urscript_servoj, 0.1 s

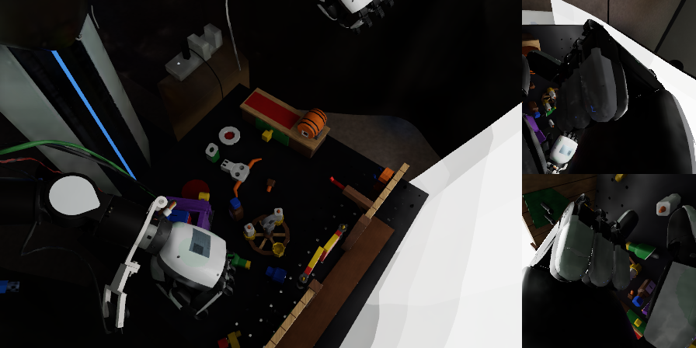R joints -22 -58 54 -81 -23 -9, 479 -196 69, 1 0 -100, -90 -44 -1, 33, tips 38 101 70, 40 43 76, 24 75 5, 40 72 -8, 55 71 -20. L joints -34 -43 51 37 76 57, 413 306 237, -20 -3 -98, 98 -8 -20, 0, tips 20 -84 76, 18 -57 77, 14 -73 18, 31 -74 7, 48 -74 -3. Camera 628 -214 665, -28 38 -88, 80 59 0
servoj([-0.3846, -1.0044, 0.9503, -1.4176, -0.4089, -0.1586]) # right
rq_move(167) # right
set_thumb([0.038, 0.101, 0.070]) # right
set_index([0.040, 0.043, 0.076]) # right
set_middle([0.024, 0.075, 0.005]) # right
set_ring([0.040, 0.072, -0.008]) # right
set_little([0.055, 0.071, -0.020]) # right
servoj([-0.5859, -0.7527, 0.8871, 0.6377, 1.3211, 0.9982]) # left
rq_move(255) # left
set_thumb([0.020, -0.084, 0.076]) # left
set_index([0.018, -0.057, 0.077]) # left
set_middle([0.014, -0.073, 0.018]) # left
set_ring([0.031, -0.074, 0.007]) # left
set_little([0.048, -0.074, -0.003]) # left

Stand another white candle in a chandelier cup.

servoj([-0.4101, -1.0126, 0.9680, -1.4530, -0.4004, -0.1120]) # right
rq_move(177) # right
set_index([0.040, 0.042, 0.076]) # right
